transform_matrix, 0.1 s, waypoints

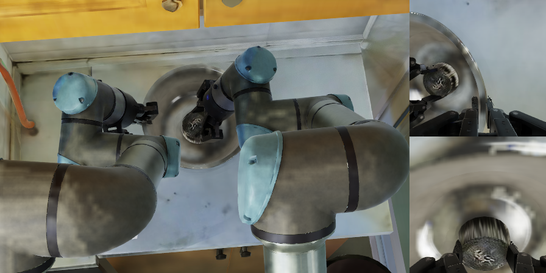R 653 24 28, 0 37 -93, -100 0 0, 57. L 655 144 88, 16 -34 -93, 3 94 -34, 12. Camera 107 67 1465, 34 -4 -94, -11 -99 0
right matrix: 0.004 -1.000 0.001 0.653 -0.927 -0.004 0.374 0.024 -0.374 -0.003 -0.927 0.028; gripper: 0.057
left matrix: -0.986 0.033 0.165 0.655 -0.025 0.940 -0.341 0.144 -0.166 -0.340 -0.926 0.088; gripper: 0.012

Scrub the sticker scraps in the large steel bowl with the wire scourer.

right matrix: 0.006 -1.000 -0.002 0.652 -0.928 -0.006 0.373 0.023 -0.373 0.000 -0.928 0.026; gripper: 0.017
left matrix: -0.986 0.027 0.166 0.655 -0.031 0.939 -0.341 0.144 -0.166 -0.342 -0.925 0.088; gripper: 0.000
